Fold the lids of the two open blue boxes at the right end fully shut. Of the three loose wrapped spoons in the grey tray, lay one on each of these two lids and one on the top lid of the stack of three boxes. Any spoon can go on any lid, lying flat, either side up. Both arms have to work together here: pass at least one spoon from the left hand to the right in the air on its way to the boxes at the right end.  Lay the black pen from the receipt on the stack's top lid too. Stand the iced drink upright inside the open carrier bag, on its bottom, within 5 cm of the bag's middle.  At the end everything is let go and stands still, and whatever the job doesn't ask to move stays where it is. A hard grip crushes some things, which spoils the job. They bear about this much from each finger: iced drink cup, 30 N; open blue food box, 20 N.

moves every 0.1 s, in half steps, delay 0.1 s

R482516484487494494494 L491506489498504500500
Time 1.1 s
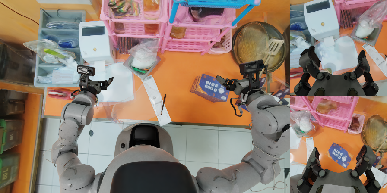C585 R590651290481559579597500524121e627661186 L441677293514559580598502481121e395686192

R464532470472488489494 L481512478496506500500
R459534465468486486488e520428512 L472514473494506503500e457470461
R464530466470486484488e509446525 L474512471494506503500e449460460
R469530466470486484488 L470512471495506505500
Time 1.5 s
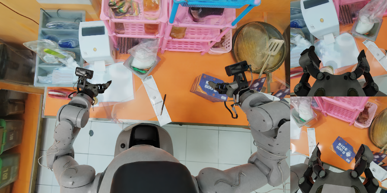C585 R583658283479574564595498533110e629653188 L438679289517561577597502477121e391684186

R458528469470484488488 L474514471494508503500
R462530469470486486488 L474514473494506503500e472470457
R464530466468486484488e497408527 L472514473494506503500e468464456
R459534463466486482488e490398533 L472516471494508503500
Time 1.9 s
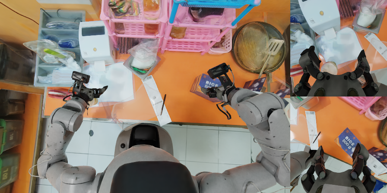C585 R574665277480587544590498543092e630641194 L434682284521565573596503471121e386679178

R455538461463484480488e479398545 L472516471494506503500
R453542464463486480488e472406554 L474514473494506501500e489480461
R454544468467490480488e465422557 L476514473494506501500e487476461
R457538479489508489488 L470516471494506503500
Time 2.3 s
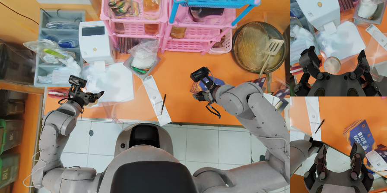C585 R565674269486597520586501552075e627627201 L429684278524568569594502465121e383676170

R455538481504524498488 L472516471494506503500
R455542477508526499488 L472516473492506501500e496484466
R453544478506526501488 L474514473492506501500e494478467
R453546478506526501488e485484522 L470514473494506503500
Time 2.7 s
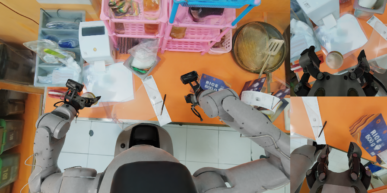C585 R556681266492597523593499536058e623623206 L424687272527571565591502459121e383673163

R451550476506526499488e480486531 L474514473494506503500
R453548478508526497488 L472516473494506501500
R449550478506524501488 L474514473494506501500e498478466
R462546487509530495488e402358535 L472516471494504501500e494472467
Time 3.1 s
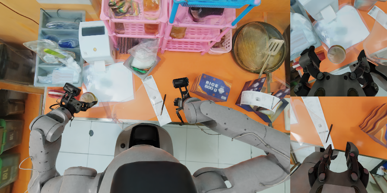C585 R544691261493596528598502518041e618616212 L419690267530574561589502454121e384672157

R464550488511538493490e381376545 L472516471494506503500
R464558484513542492494e381420561 L472516471494506503500
R462564483513544490500e382460573 L474514473492506503500
R463568480511544491500e378478576 L474514473492506501500e495474476
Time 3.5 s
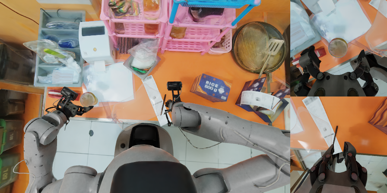C585 R535698260497594533600504500029e603600219 L414693261532577556586502449121e384668151

R465572478511544493500e368484573 L474514473494506501500e495470474
R476574483507528491500e382494559 L482512482
R488566487503510492500e413506543 L493504495
R493550491
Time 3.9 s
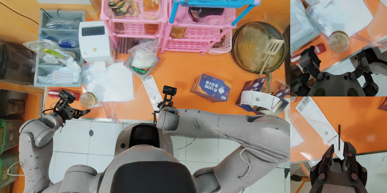C585 R528710257507592538597502478029e584598230 L411695257533579552584500446121e383665148

R498526496 Le491480495
R500522498 Le491476493
R502524502e473498507
R502524500e470498506
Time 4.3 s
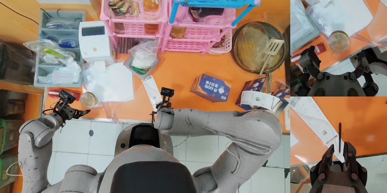C585 R527716256508592538597501478029e579600234 L411695257533579552584500446121e382663147

R504518501
R502516502
R502514500
R500512500
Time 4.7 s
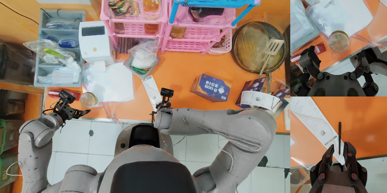C585 R527720256508592538597501478029e575601235 L411695257533579552584500446121e382662147

R500514502 Le494486497
R502512502 Le494484497
R502508502
Re492496499
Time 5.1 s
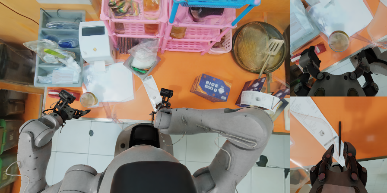C585 R527722256508592537597501478029e574602236 L411695257533579552584500446121e381660147

Re492494499
hold
hold
hold
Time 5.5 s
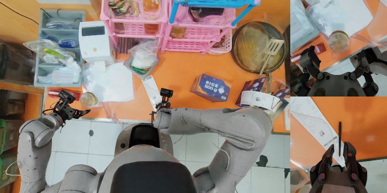C585 R527723256508592538598501478029e573602236 L411695257533579552584500446121e381660147

hold
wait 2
R502504500
R502508502
R502512504
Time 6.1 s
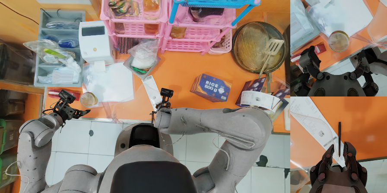C585 R528723256508592538597501477029e573602236 L411695257533579552584500446121e381660147

R502514504500502500500
R502514502
R502508502
R500508502
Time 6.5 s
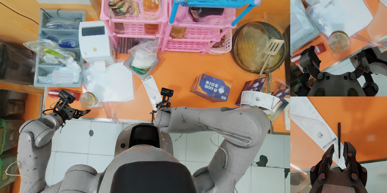C585 R528725257508592537597501476029e572604237 L411695257533579552584500446121e381660147

R500512502
R500514500
R500510500
R500508500
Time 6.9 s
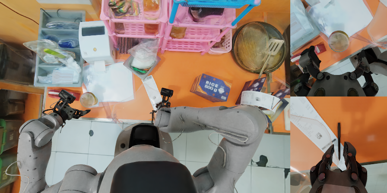C585 R528727257508592537597501476029e572606238 L411695257533579552584500446121e381660147

R500510500
R500514500
R500510500
R500508500
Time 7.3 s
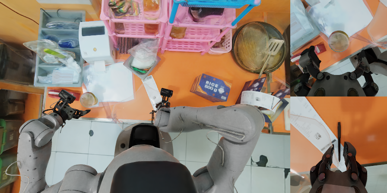C585 R528729257508592537597501476029e571607239 L411695257533579552584500446121e381660147

R500510502
R500510500
R500510500
R500510500
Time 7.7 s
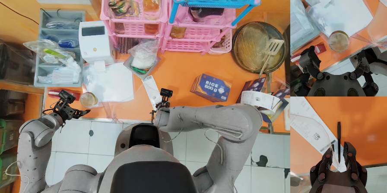C585 R528731257508592537597501476029e571608239 L411695257533579552584500446121e381660147

R500512500
R500500500
hold
hold
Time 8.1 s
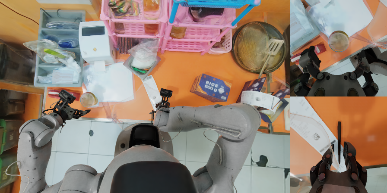C585 R528732257508592538597501477029e570609240 L411695257533579552584500446121e381660147

hold
R500496500 L507524511
R500494500 L515548524
R500496498 L514538514
R500498498500500500494 L511534509
R500498498500500500494 L510536513
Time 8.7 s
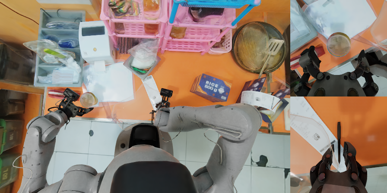C585 R528731257508592538597501476029e571608239 L412701260533579552584500446121e380660149

R498498500500500500488 L511538511
R498498500500500500488 L507522507
R500498500500500500489 L505518505
R500500500500500500492 L505518507
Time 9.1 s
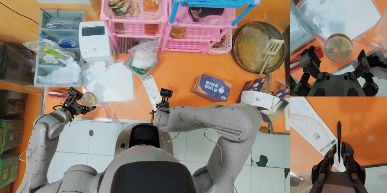C585 R528731257508592538597501476013e571608239 L414708262533579552584500446121e379660152

R500500500500500500494 L505518505
R500500500500500500495 L502516504
R500500500500500500495 L502514504
R500500500500500500495 L502512504
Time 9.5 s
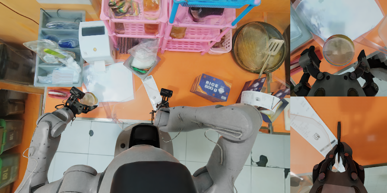C585 R528731257508592538597501476006e571608239 L415711263533579552584500446121e378660153

R500500500500500500504 L505512505
L503512506
L502508502
L502504500500500500494e504510500
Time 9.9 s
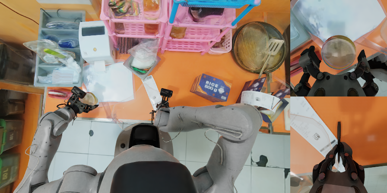C585 R528731257508592538597501476006e571608239 L415713264533579552584500446121e378660154

L502502500500500500494
L502500500500500500488
L500500500500500500488
L500500500500500500488
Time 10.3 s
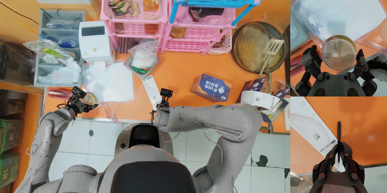C585 R528731257508592538597501476006e571608239 L415714264533579552584500446110e378661154

L502500500500500500488
L500500500500500500488
L500500500500500500494
L500500500500500500494
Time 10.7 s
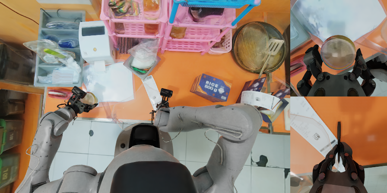C585 R528731257508592538597501476006e571608239 L415713264533579552584500446104e378661154

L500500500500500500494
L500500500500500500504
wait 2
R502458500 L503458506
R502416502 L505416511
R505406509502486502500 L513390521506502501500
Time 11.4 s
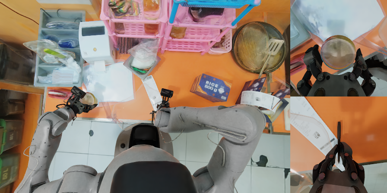C585 R529726256509593537597500476006e573605237 L415709264533580550585498447104e378660155

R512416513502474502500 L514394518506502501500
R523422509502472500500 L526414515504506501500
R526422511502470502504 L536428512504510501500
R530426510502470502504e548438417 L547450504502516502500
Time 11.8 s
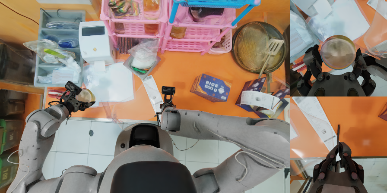C585 R531709258501592538600500496000e583593226 L420691266534579551583499445104e375657161

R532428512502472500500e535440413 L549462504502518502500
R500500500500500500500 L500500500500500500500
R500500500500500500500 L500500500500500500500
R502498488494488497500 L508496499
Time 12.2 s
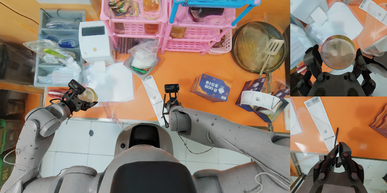C585 R534701259496592539600501508000e589586217 L425687266537579548580500440104e373654165

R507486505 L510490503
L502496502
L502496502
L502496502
